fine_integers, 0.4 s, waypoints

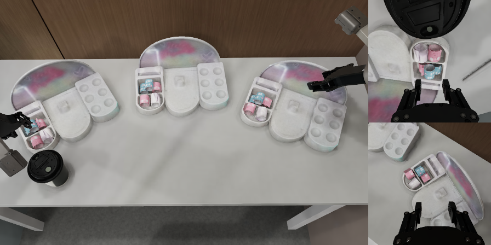R 547 -349 229, 47 33 -82, 57 -82 -1, 45. L 485 409 115, 30 -1 -95, -50 85 -17, 37. Camera 122 -23 833, 46 0 -89, -1 -100 -1
54680,-34851,22927,-27058,-8420,-8462,4540,48479,40870,11468,-7848,27352,-1389,3654

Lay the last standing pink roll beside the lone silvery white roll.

54673,-34846,22914,-27065,-8414,-8476,4576,49671,41321,12628,-7843,27340,-1400,4570
